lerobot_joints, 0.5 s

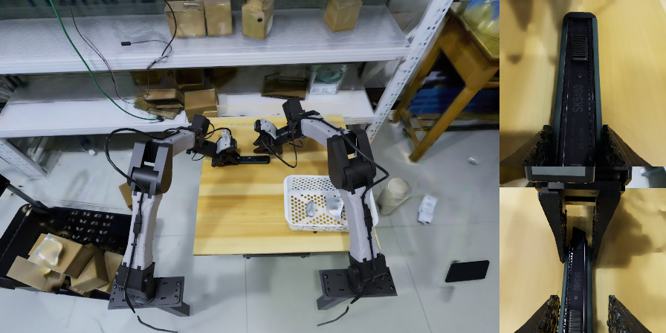R joints 16 135 106 -36 -53 -60, 466 -38 78, 2 83 -56, 100 -4 -2, 34. L joints -15 144 106 -34 54 67, 461 41 14, -5 -83 -55, -100 5 2, 34. Camera -146 0 876, 55 -1 -83, -4 -100 -2
{"right_j1.pos": 16.0, "right_j2.pos": 135.5, "right_j3.pos": 105.6, "right_j4.pos": -36.4, "right_j5.pos": -52.7, "right_j6.pos": -59.7, "right_grip.pos": 36, "left_j1.pos": -15.3, "left_j2.pos": 144.0, "left_j3.pos": 106.0, "left_j4.pos": -33.5, "left_j5.pos": 54.3, "left_j6.pos": 66.8, "left_grip.pos": 36}

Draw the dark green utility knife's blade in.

{"right_j1.pos": 16.0, "right_j2.pos": 133.8, "right_j3.pos": 105.5, "right_j4.pos": -37.2, "right_j5.pos": -51.7, "right_j6.pos": -59.7, "right_grip.pos": 37, "left_j1.pos": -15.0, "left_j2.pos": 144.1, "left_j3.pos": 106.5, "left_j4.pos": -34.6, "left_j5.pos": 53.5, "left_j6.pos": 66.9, "left_grip.pos": 0}
